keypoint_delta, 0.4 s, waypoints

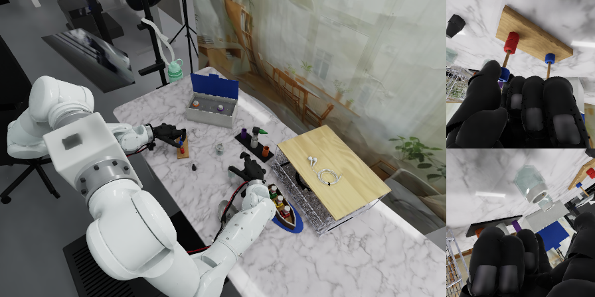R 63 862 552, -77 32 56, -60 -6 -80, 57, tips -15 -110 196, 8 -171 202, 11 -119 114, 15 -111 103, 21 -115 96. L -195 879 689, 59 76 -27, 41 1 91, 15, tips -22 143 198, -17 156 197, -11 118 119, -7 114 105, 2 117 92. Camera 964, 0 80 60, 100 0 0

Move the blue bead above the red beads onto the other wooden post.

R490481471528462529505448540t500500500i500500500r500500500 L493471540494499486507499514l500500500
